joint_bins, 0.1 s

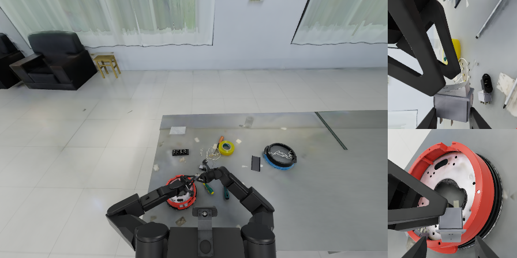R joints -38 23 45 -104 -78 -13 69, 402 14 165, 5 77 -63, 65 -51 -57, 41. L joints 37 -46 -65 113 -25 -12 -10, 409 55 154, 59 -76 -26, -31 9 -95, 28. Camera -91 21 1158, 69 3 -72, 2 -100 -2

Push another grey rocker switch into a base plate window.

128 128 128 128 128 128 128 108 129 128 128 128 130 126 128 0
